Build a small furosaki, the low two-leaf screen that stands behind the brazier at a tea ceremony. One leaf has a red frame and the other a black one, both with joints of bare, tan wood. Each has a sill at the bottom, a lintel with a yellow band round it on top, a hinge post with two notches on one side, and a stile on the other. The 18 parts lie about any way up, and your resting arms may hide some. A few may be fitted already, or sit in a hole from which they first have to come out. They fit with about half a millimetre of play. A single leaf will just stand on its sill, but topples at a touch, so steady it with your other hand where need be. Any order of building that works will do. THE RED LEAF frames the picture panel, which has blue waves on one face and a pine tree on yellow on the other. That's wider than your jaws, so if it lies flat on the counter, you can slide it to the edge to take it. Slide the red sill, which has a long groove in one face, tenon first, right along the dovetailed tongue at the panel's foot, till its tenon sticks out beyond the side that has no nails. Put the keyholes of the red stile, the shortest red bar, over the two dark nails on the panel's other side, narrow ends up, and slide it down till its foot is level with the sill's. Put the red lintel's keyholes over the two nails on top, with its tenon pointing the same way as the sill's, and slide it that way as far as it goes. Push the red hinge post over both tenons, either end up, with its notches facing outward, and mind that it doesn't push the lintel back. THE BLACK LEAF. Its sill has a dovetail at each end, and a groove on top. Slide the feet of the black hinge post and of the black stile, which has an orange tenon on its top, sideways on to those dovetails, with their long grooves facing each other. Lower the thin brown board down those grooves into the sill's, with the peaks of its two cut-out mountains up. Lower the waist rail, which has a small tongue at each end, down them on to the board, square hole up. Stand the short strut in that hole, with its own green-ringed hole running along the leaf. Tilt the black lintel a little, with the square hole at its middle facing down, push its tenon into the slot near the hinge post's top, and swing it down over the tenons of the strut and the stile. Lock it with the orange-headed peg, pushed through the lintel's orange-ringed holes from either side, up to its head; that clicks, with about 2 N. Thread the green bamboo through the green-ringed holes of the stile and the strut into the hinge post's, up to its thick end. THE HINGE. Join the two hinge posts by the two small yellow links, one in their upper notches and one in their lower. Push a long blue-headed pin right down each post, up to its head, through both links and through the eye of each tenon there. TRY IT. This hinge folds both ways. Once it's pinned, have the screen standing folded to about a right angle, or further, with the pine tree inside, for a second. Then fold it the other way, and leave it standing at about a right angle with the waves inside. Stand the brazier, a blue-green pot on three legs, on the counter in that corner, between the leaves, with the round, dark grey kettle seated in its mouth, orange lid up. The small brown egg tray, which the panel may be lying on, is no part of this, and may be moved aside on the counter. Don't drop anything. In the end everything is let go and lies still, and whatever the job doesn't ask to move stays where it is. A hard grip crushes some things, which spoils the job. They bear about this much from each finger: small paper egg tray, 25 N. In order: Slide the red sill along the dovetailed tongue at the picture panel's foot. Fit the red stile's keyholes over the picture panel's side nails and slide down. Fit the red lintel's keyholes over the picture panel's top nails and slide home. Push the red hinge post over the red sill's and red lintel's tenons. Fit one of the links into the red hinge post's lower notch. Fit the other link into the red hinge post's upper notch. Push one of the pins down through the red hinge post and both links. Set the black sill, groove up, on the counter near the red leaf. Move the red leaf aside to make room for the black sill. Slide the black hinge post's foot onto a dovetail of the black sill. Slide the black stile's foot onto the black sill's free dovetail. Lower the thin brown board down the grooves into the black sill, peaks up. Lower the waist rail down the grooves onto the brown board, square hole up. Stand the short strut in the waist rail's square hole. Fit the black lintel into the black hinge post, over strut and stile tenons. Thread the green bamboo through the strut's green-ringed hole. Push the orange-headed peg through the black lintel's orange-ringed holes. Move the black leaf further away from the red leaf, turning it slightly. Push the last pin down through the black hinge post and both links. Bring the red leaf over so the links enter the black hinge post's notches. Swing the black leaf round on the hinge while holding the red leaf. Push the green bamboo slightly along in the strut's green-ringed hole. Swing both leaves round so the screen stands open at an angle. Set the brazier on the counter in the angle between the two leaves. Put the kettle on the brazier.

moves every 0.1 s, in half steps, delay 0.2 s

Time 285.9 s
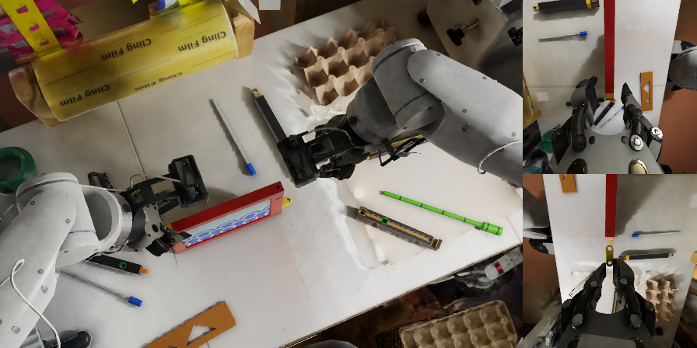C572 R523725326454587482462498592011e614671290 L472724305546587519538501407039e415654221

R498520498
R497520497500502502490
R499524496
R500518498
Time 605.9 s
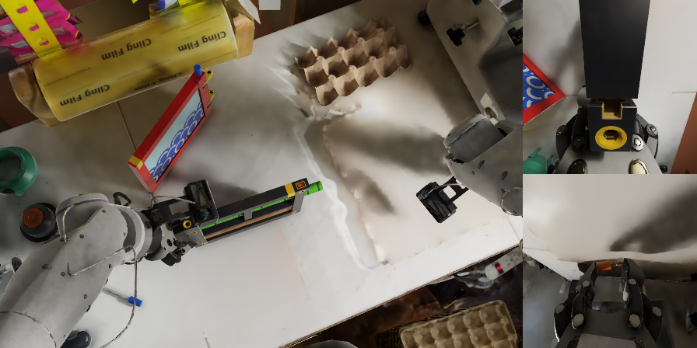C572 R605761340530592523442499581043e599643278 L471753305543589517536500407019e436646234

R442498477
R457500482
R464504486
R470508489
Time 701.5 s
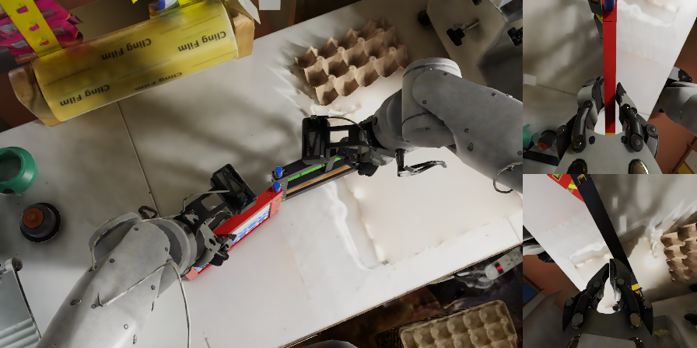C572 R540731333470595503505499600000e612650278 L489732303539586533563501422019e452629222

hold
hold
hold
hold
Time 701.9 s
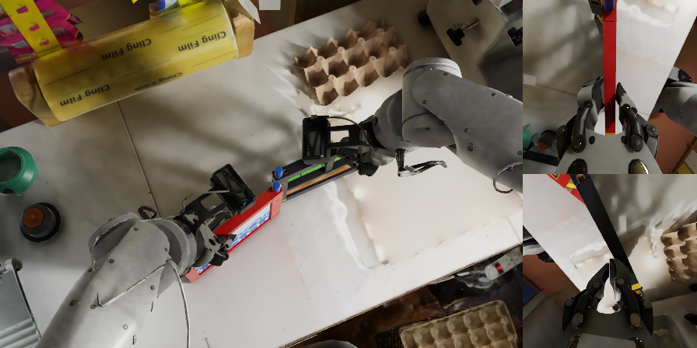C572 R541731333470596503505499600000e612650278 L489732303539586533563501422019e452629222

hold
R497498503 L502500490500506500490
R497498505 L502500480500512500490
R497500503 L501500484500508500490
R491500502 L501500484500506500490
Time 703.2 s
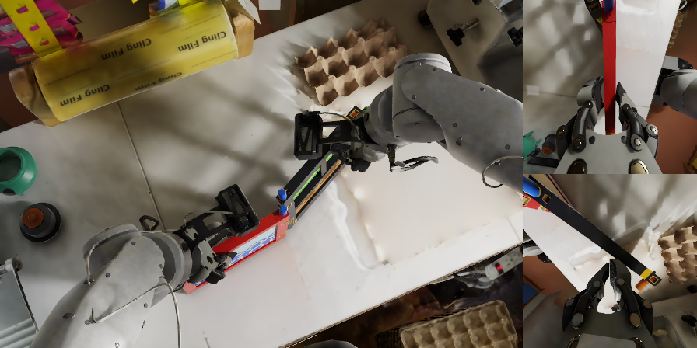C572 R538731335471596503505499600000e609649279 L490732296544586528551501414019e449628219

R484500500 L505500487498506500490
R486500499 L505500487498506500490
R486500499 L505502489500506500490
R490498500 L506502491
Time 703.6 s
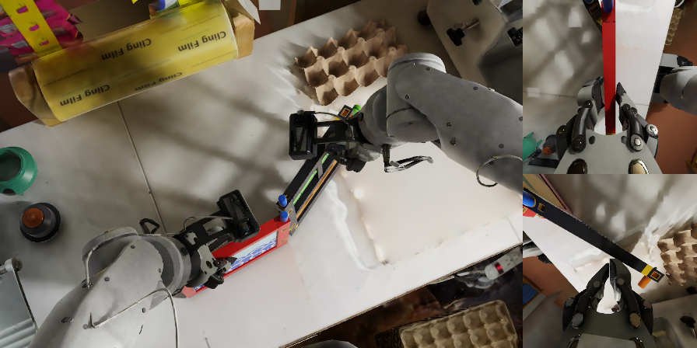C572 R536731335471596503505499600000e607649280 L490732294545586526548501413019e448628218

R490498500 L506500491498506500490
R488500497 L506500489498506500490
R486500497 L506502489
R486500497 L506502491500504500490
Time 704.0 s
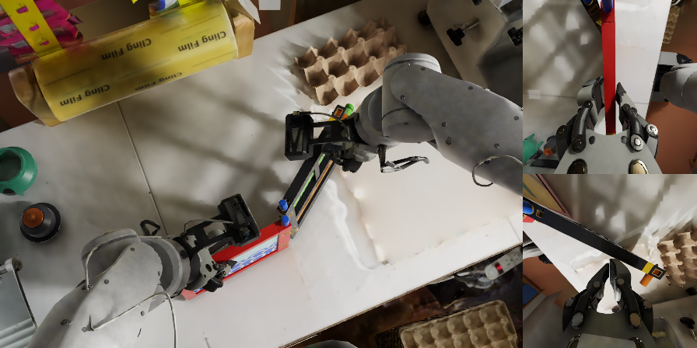C572 R534731334471596503505499600000e606649280 L490732293545586525546501411019e447628218

R484500497 L506502491500506500490
R484500497 L506502489500506500490
R485500495 L507500487498506500490
R485500495 L507500487498506500490
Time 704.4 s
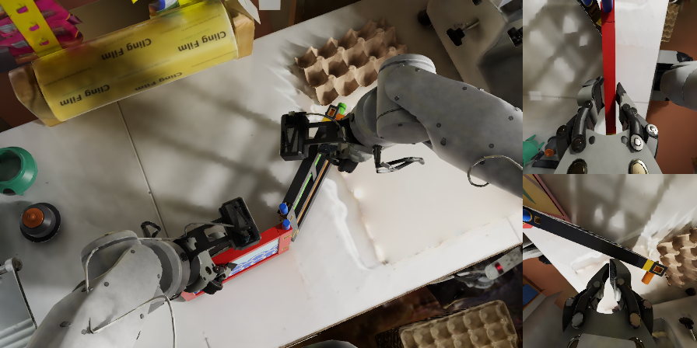C572 R532731334471596503506498600000e605648281 L490732292546586524544502410019e447628217

R491500496e499506506 L506500493
R494500499e501508506 L505502495
R495500497 L505502495
R497500497 L505502497
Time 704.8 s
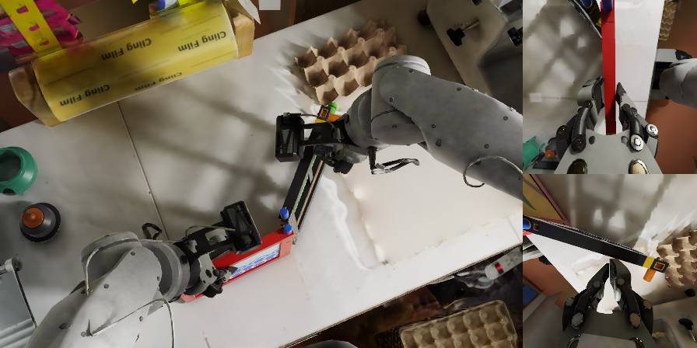C572 R531731334471596503506498600000e604648281 L490732291546586523542501409019e446628217

R497500497 L505502497
R496500499 L505502497
L503502497
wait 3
R487500495 L502500492500504500490
R475500491 L503500484500508500490
R468500487 L504500480500510500490
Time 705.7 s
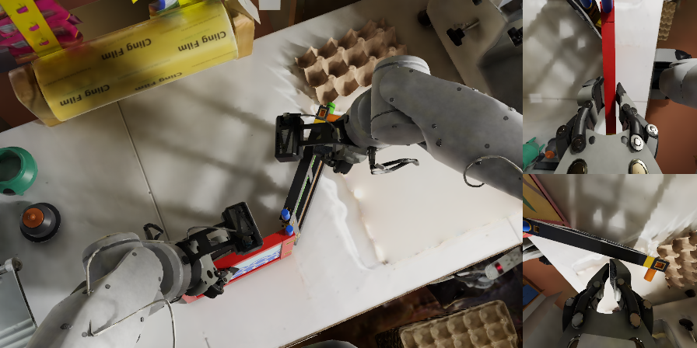C572 R530731334471596503506498600000e604649281 L491732290547585522541501409019e446628217

R480500489 L500500492
R482500488 L500498492500504500490
R477500485 L500498490500506500490
R471500481 L501500486500508500490
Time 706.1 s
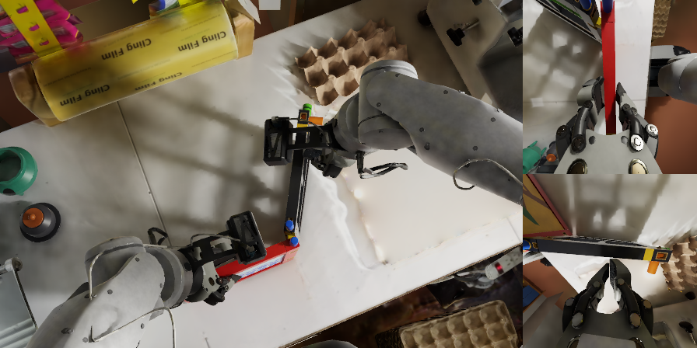C572 R526731332471596503506498600000e602648282 L492732287548585520536501407019e445628216

R479500485 L500500490
R481500486 L500500490500504500490
R481500484 L500500490500506500490
R481500484 L500500490500506500490
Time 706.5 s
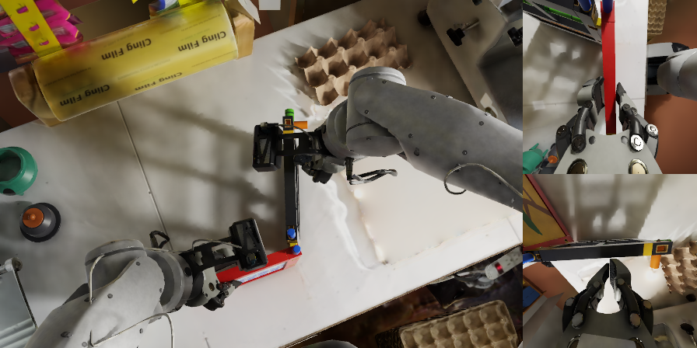C572 R522731330471596503506498600000e600647282 L492732285549585518532501405019e444628216

R483500486 L500500492500504500490
R483500486 L502500492500504500490
R485500486 L502500492e484506499
R490502490 L501500494e484506499
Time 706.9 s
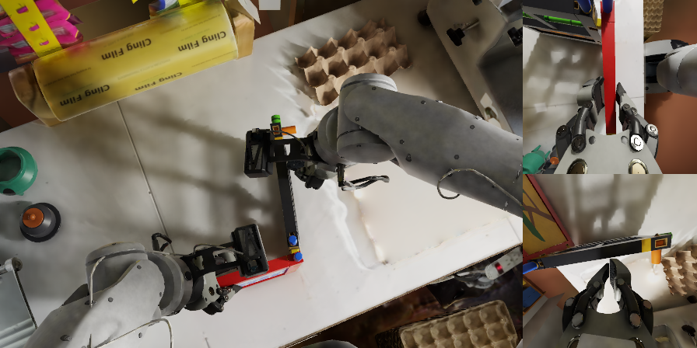C572 R519731327471596503506498600000e598646282 L493732283550585516528502404019e443628215

R492500492 L500500498500502500490
R490500490 L498500498
R488500487 L499500496500502500490
R490500490
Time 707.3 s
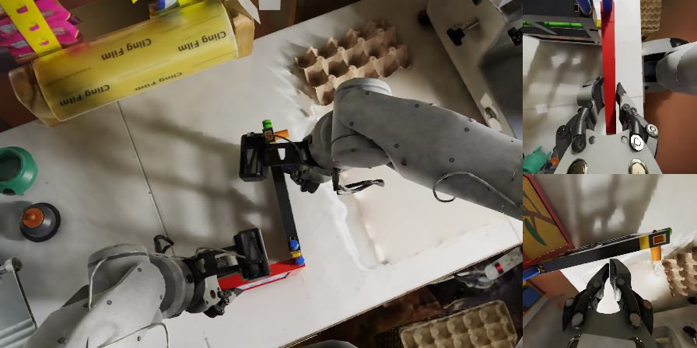C572 R517731326471596503506498600000e597646282 L493732282550586515526502403019e441629215

R490500490 L498500498498502500490
R490500490 L499500496
R490500490 L498500498500502500490
R490498490 L498500500
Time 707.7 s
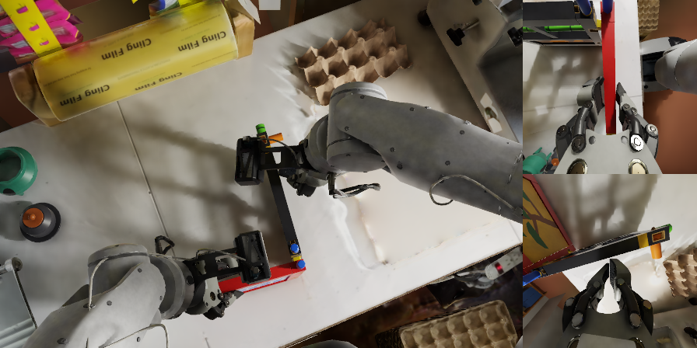C572 R516731325471596503506498600000e596645282 L493732281550586513525501403019e441629215

R490498490 L500500498
R490498490 L500500498500502500490
R490498490 L498502498e485506501
R490498490 L498504498e484508500
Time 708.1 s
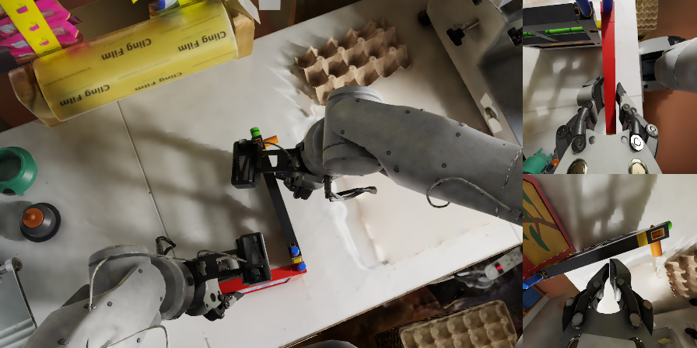C572 R515731323471596503506498600000e595645282 L493732281550586513523501403019e440629215

R492498490 L498506498
R492498490 L498506498500502500490
R493498494 L496506499
R495496497 L496506499
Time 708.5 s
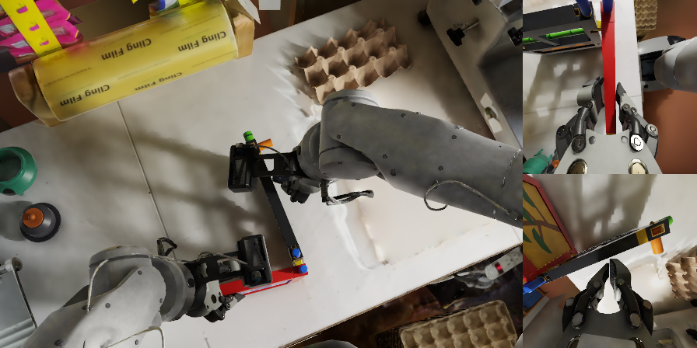C572 R514731322471596503506499600000e595645282 L494732280551585513522501402019e439630215

R497496497 L498504498
R497496497 L498504498
R497498497 L497504497
R497498497 L498504498
R498498500 L498504498
L498504498
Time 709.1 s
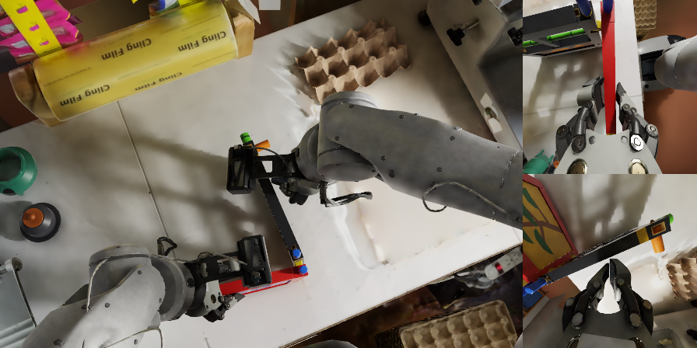C572 R513731322471596503506499600000e595645281 L494732280551585512521501402019e438630215

L498504500
L498504500
L498504498
L498504498
L498504498
L498504502
L497504505
L496502509
L496502509
L495502511
L496502507
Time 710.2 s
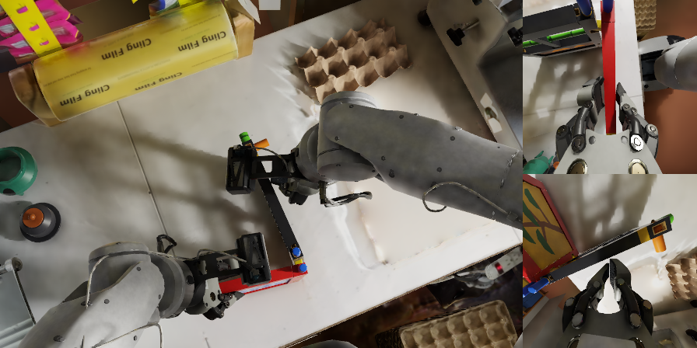C572 R513731322471596503505499600000e595645281 L494732281551585512521501402019e438630216

L497502505
L497502503
L497502503
L497502503
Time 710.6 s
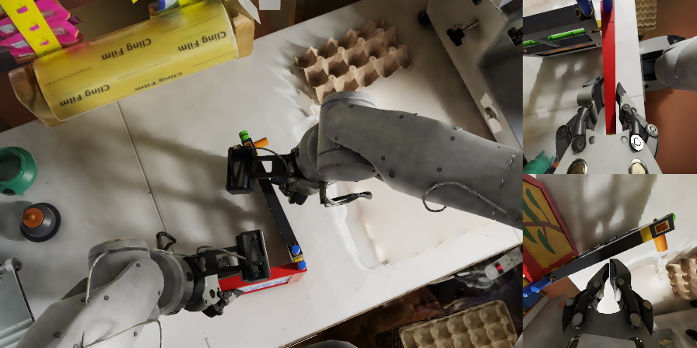C572 R513731322471596503505499600000e595645281 L493732282551585512521501402019e438631217

L497502503
L497502503
L497502503
L498502502
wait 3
R504498501 L500500502
R508498502 L502500502
R509498504 L503498503
R511500505 L505498503
R513500505 L505498503
R513500505 L505498503
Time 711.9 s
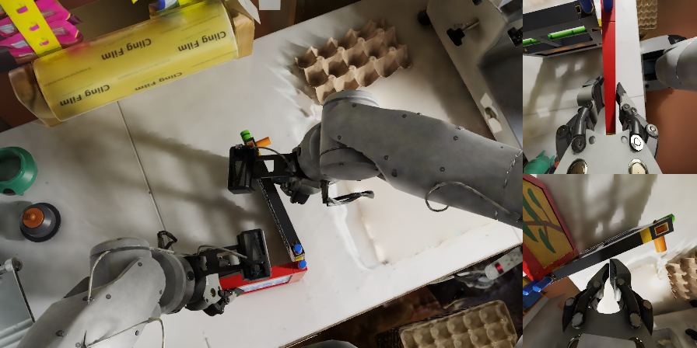C572 R514731322470595503505499600000e595645281 L494732282551585512521501402019e439631217

R509500504 L505496503
R509500504 L505498503
R511502505 L505498505
R513502505 L505500505
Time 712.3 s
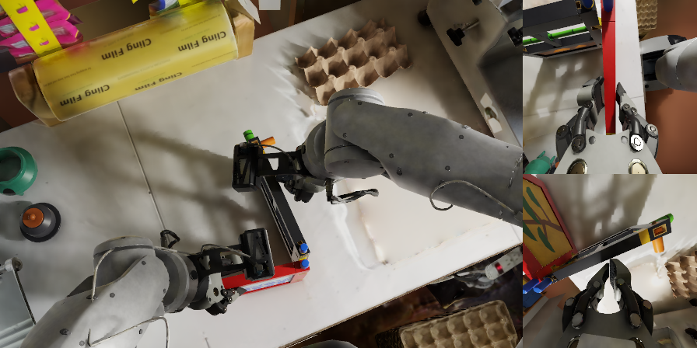C572 R515730322470595503505499600000e597645281 L495732283550586512521501402019e439631217

R511504505 L505500505e491506504
R509504504 L505500503e489506504
R506502501
R504502501
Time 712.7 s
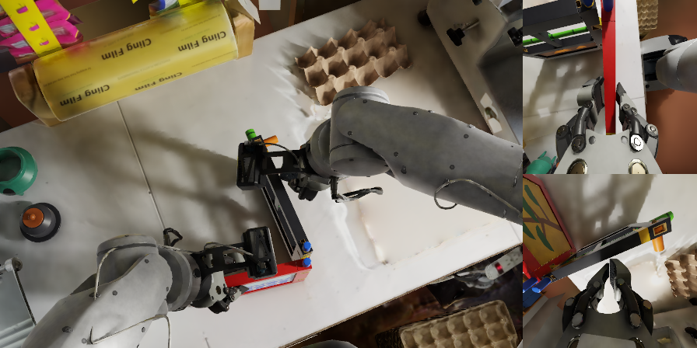C572 R517731323471596503505498600000e598645281 L495732283550586512521501402019e439631218

hold
hold
R502488500 L500500502500498500522
R500476500 L500500502500498500522
R500474502 L500498500500500498516
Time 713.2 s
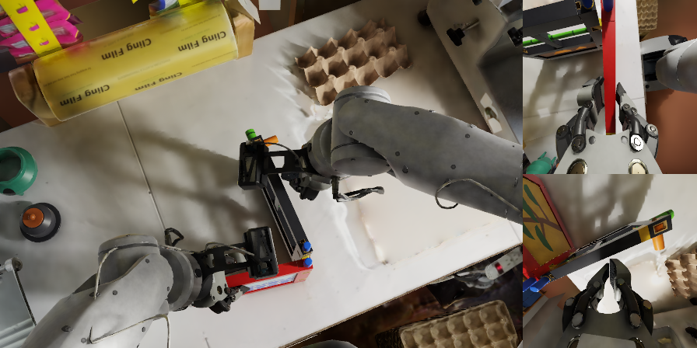C572 R517731323471596503505499600000e598645281 L496733283550586512521501402021e439631218

R496472501
R494470501
R494474501
R484484497
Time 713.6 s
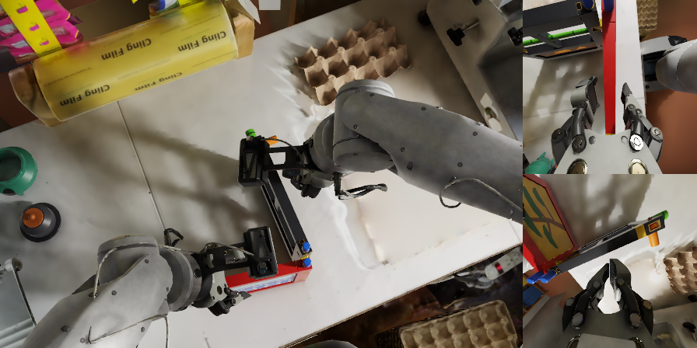C572 R517726323471596502505499600000e598644280 L496733283550585512521501402039e438632218

R475492492
R477496495
R477500493
R473500492
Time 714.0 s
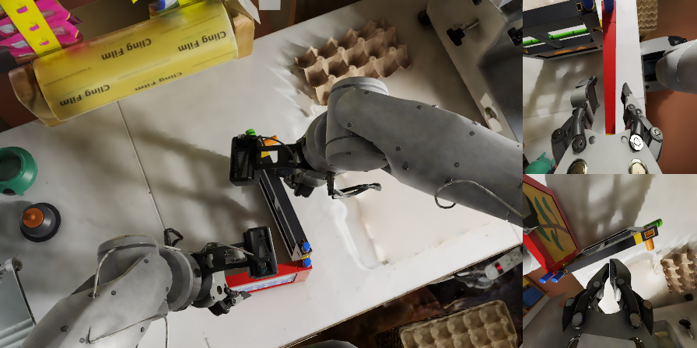C572 R514723322470595503505499600000e596643279 L496732283551585512521501402039e438632218

R475500492
R475500494
R471500492 Le490506500
R473500492 Le487506501
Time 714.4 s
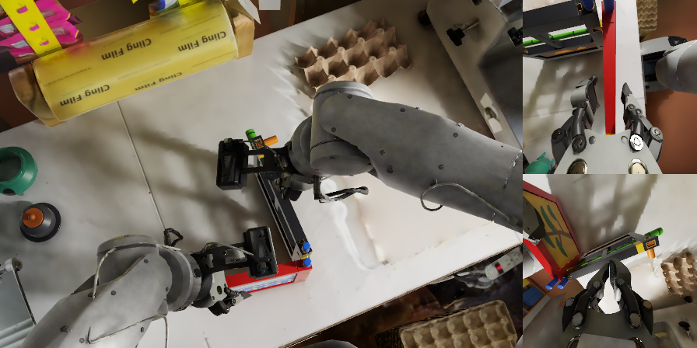C572 R510723321471596503505499600000e592642279 L496732283551585512521501402039e438632218

R473502492
R473502492
R475500492
R477500493
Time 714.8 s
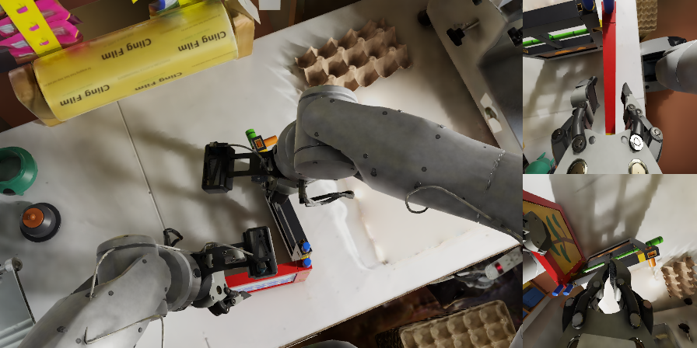C572 R505723319471596503505499600000e588641280 L496732283551585512521501402039e437632218

R477502495
R479504493
R481504494
R488508497
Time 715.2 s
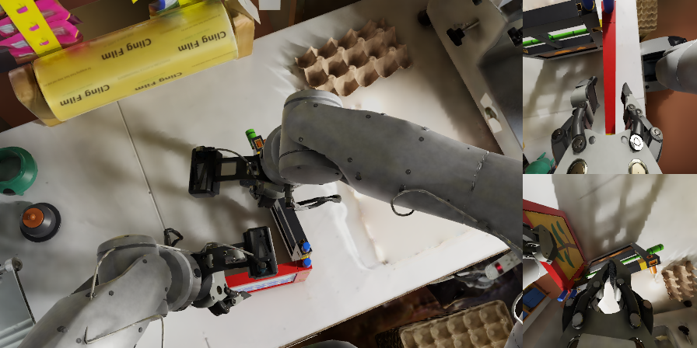C572 R500723318471596503505499600000e585641280 L496732283551585512521501402039e437632218

R492512498
R496514499
R498514498
R500514500498500498500
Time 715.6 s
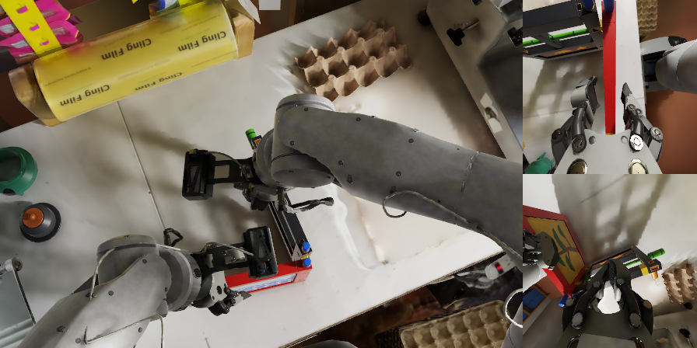C572 R498724317470595503505498600000e583642281 L496732283551585512521501402039e437632218

R500512500
R500510500 Le490506500
R500508500 Le487506501
R500510500
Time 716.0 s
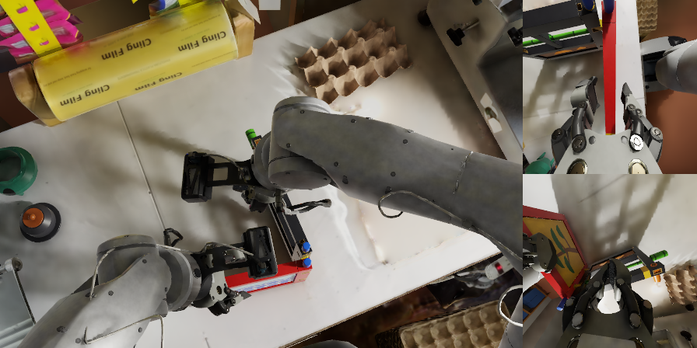C572 R498726317471596502505499600000e582642281 L496732283551585512521501402039e437632218

R500512500
R500514500
R500514500
R502512498
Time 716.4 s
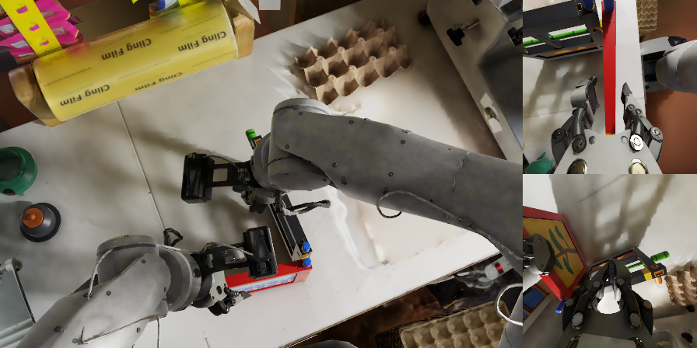C572 R498728317471596502505499600000e582643282 L496732283551585512521501402039e436633218

R502512498
R500512500
R502510500
R502506500
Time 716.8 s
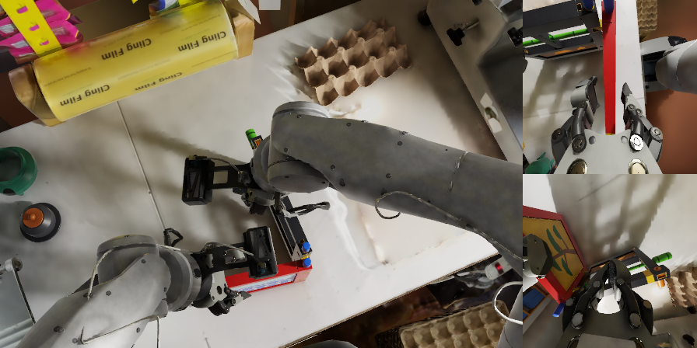C572 R498730317471596502505499600000e582643282 L496732283551585512521501402039e435633218

hold
hold
hold
R500490500 L500500500500500500468
R500478500 L500500500500500500468
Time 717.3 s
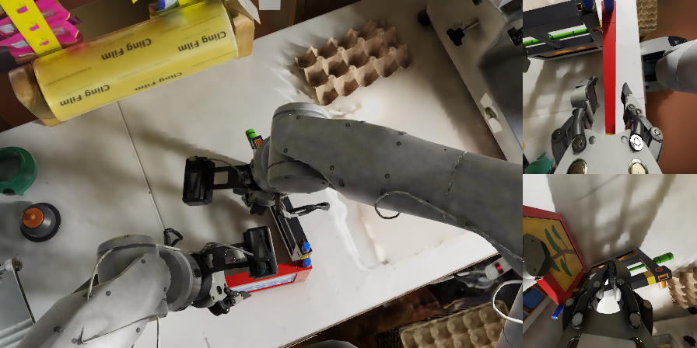C572 R498731317471596502505499600000e582643282 L496732283551585512521501402039e435633218

R498468502 L500500500500500500480
R496464501 L500500500500500500489
R495472511497504503500 L500500500500500500489
R493480521495508505500 L500500500500500500489
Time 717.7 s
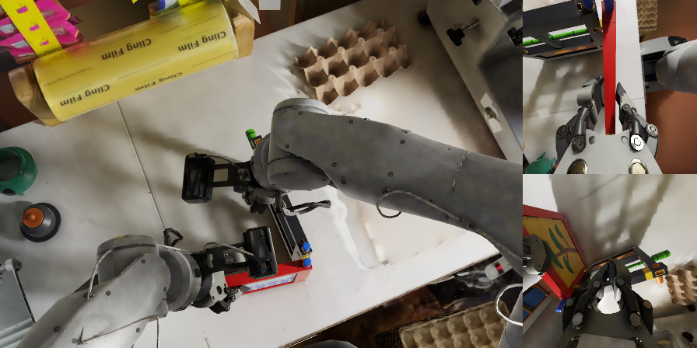C572 R498727317472596502505499600000e582643282 L496732283551585512521501402019e435633218

R496486528493510505500
R496488526493510503500
R496494528493512503500
R494498529491512504500
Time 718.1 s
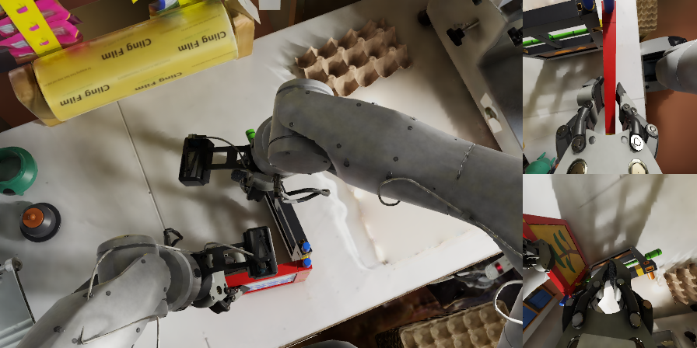C572 R497723321469595500511503599000e582643283 L496732283551585512521501402019e435633218

R496502530491512504500
R496502530493512505500
R497502522493508503500
R497500522494508501500
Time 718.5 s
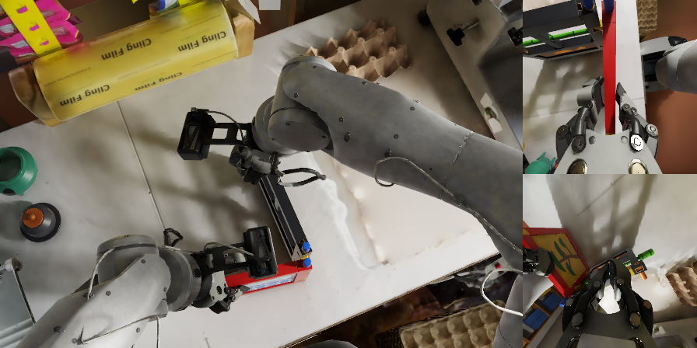C572 R496722327466594497519510598000e580646285 L496732283551585512521501402019e435633218

R496500526493510503500
R496500530493512505500
R496502530491514504500 Le490506500
R497502522493510503500 Le490506500
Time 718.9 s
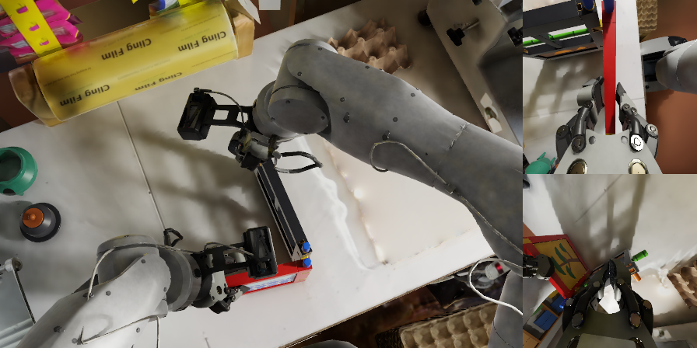C572 R495722332464593495525515596000e579649287 L496732283551585512521501402019e435633218

R495502521493508503500
R494500525493510503500
R494500529493512503500
R492500527491512504500
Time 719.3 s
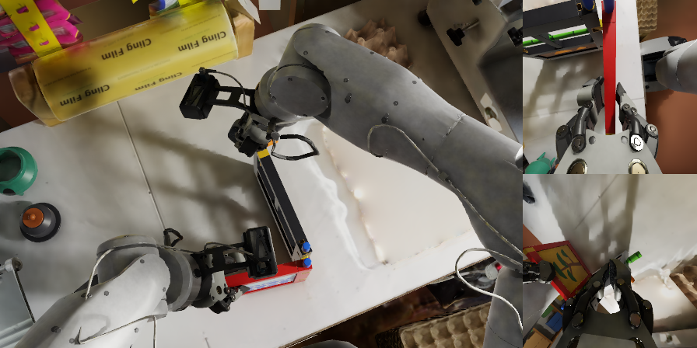C572 R495722337461592493532520592000e577652290 L496732283551585512521501402019e434634218

R493500521493508503500
R495500521495508503500
R493498523493510505500
R494498527491512504500
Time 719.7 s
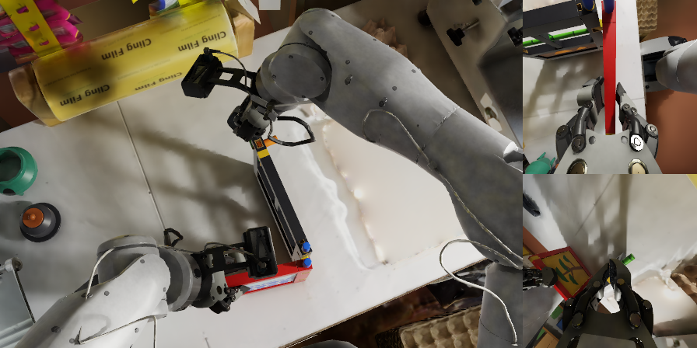C572 R494722342459591492538526589000e575656292 L496732283551585512521501402019e434634218

R492500529491512504500
R493500521495508503500
R494506519495506503500
R493508523493508503500
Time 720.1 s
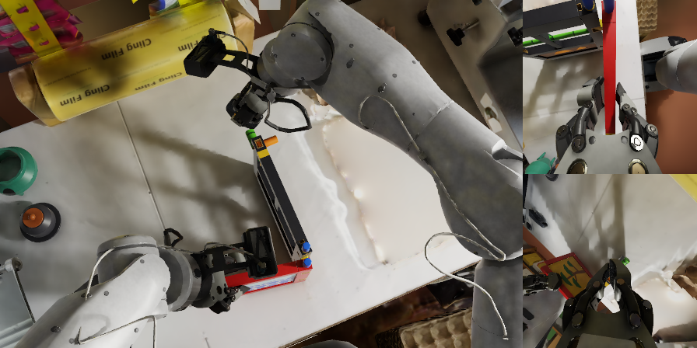C572 R493722347456589490544531584000e572659294 L496732283551585512521501402019e434634218

R492510527493510503500
R491510525493510505500
R493508515495506503500 Le490506500
R496516509 Le490506500
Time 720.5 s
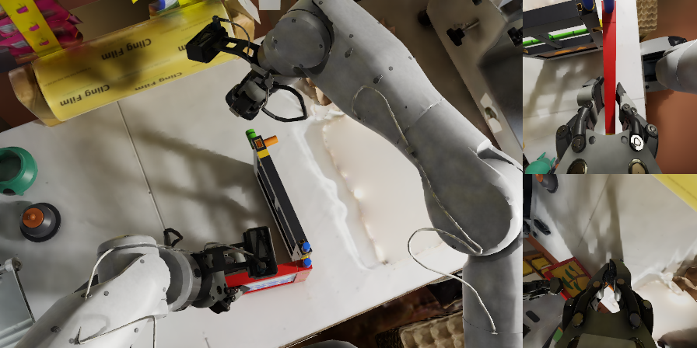C572 R492724352453588490549536580000e568665296 L496732283551585512521501402019e434634218

R494522507
R494526507
R494526507
R494524507
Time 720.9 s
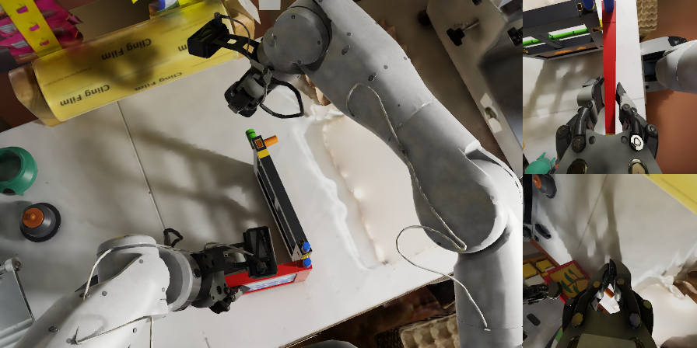C572 R491727355452587489550537578000e566669297 L496732283551585512521501402019e433635218

R497516503
R498514502
R498514502
R500518500
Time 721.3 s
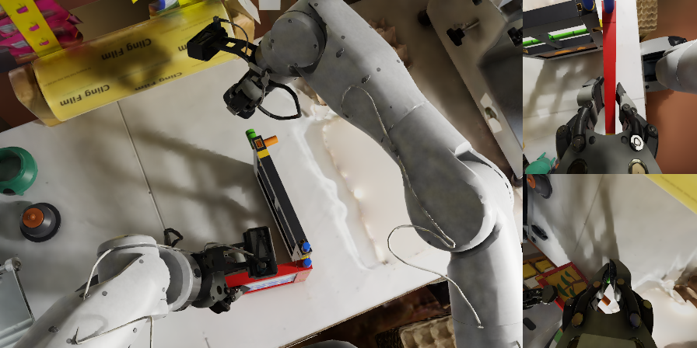C572 R491731356452587489550537578000e565671298 L496732283551585512521501402019e433635218

R500518500
R500516498
R502514498
R502512500
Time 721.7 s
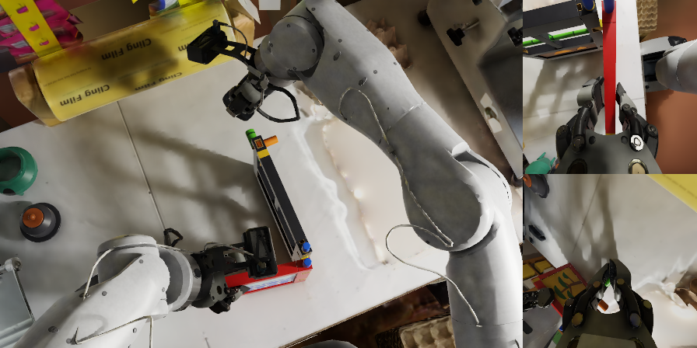C572 R490734356452587489550537578000e565672298 L496732283551585512521501402019e433635218

R500512500
R500510500
R500510500
R500510498
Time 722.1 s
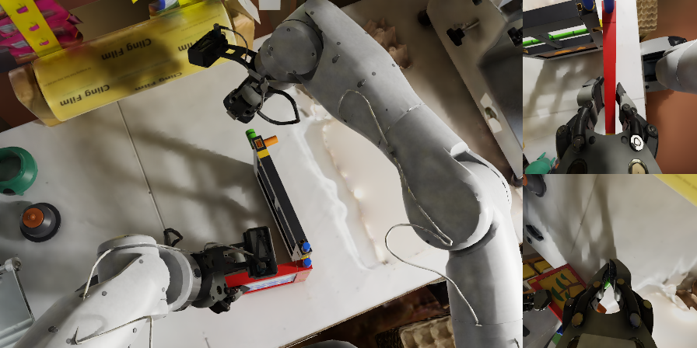C572 R490736356452587489550537578000e565673299 L496732283551585512521501402019e433635218

R502512498e495496497
R502510498e494496499 Le490506500
R502508500 Le489506502
R498506500
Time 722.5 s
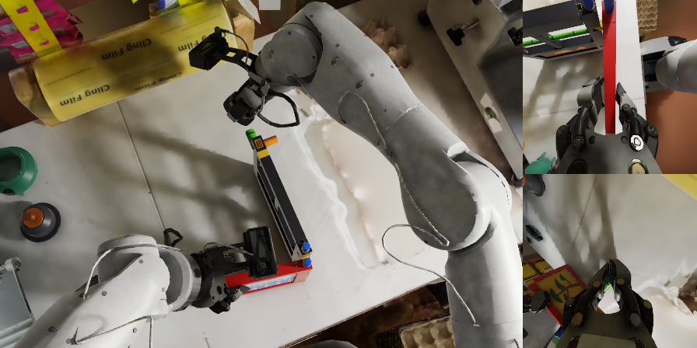C572 R490739356452587489550538578000e564673299 L496732283551585512521501402019e433635218

R500508500
R500512498
R500510498
R500506498
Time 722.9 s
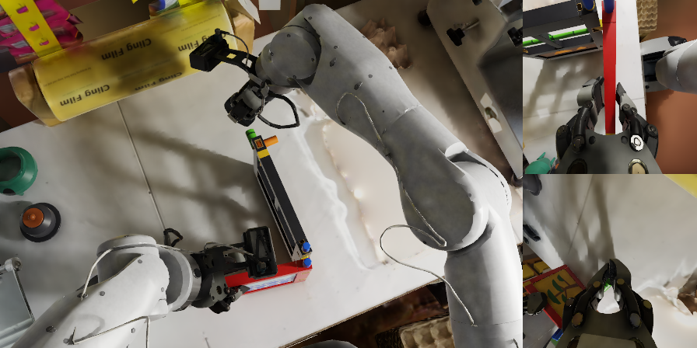C572 R490740356452587489550537578000e564673299 L496732283551585512521501402019e432636218

hold
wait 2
R502500498
R503500495
R503498495
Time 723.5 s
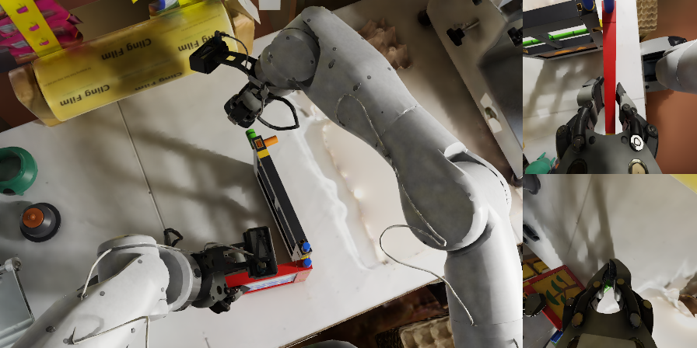C572 R490741355452587489550537578000e564673299 L496732283551585512521501402019e432636218

R503496495
R505498495
R506498493
R506498493
